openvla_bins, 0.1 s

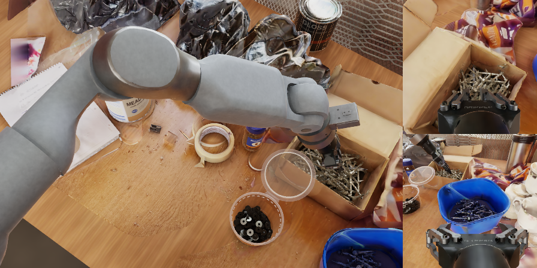R 323 390 716, 27 -38 89, 94 30 -15, 102. L 338 74 964, 52 42 74, -5 88 -47, 22. Camera 953, 0 -47 -88

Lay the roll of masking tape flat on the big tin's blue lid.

128 128 128 128 128 128 255 117 119 116 130 123 113 101
